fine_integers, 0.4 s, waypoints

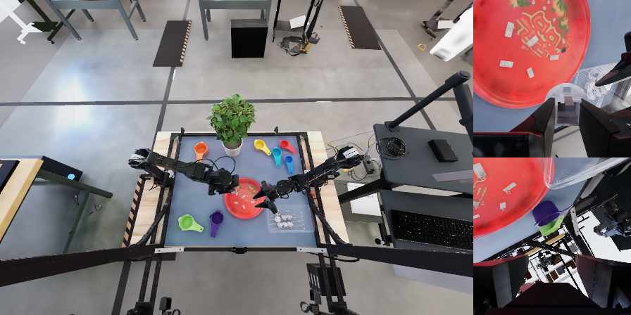R -140 -84 140, -32 87 -38, -86 -10 49, 52. L -88 41 177, -13 -60 -79, 13 -80 59, 17. Camera -301 19 1035, 43 0 -90, 0 -100 0
-14024,-8413,14024,-14744,18222,14947,5165,-8779,4050,17652,24898,1101,-2231,1655

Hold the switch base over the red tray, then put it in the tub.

-13996,-8399,14050,-14718,18218,14958,5170,-11833,-1990,17553,24175,2650,-3304,0
